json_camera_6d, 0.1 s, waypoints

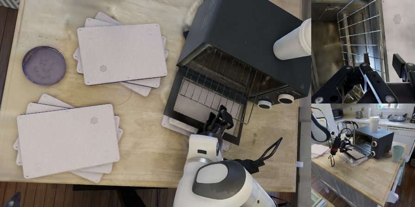R 189 28 708, 36 -64 68, -51 47 72, 42. Camera 735, 26 -8 -96
{"arm": {"position": [0.189, 0.028, 0.708], "rotation": [0.780, 0.606, 0.155, -0.511, 0.475, 0.717], "gripper": 0.042}}

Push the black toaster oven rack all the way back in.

{"arm": {"position": [0.187, 0.024, 0.718], "rotation": [0.780, 0.606, 0.156, -0.521, 0.491, 0.698], "gripper": 0.042}}
